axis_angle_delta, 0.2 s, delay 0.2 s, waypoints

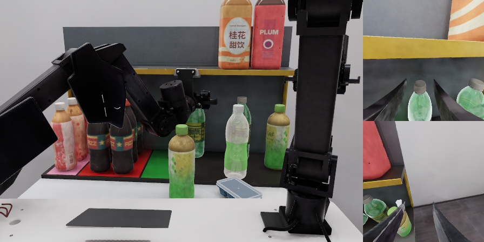R 375 -442 284, 95 -23 -20, -24 -97 0, 54. L 490 -108 236, 96 -22 19, -23 -97 0, 54. Camera -465 -119 404, 96 5 -27, 5 -100 0

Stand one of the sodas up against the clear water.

right position: 0.0 0.1 0.0; rotation: 0.05 0.40 0.91 0.5; gripper: 5.5
left position: 2.2 -0.4 -2.0; rotation: 0.66 0.75 0.08 1.3; gripper: 1.2
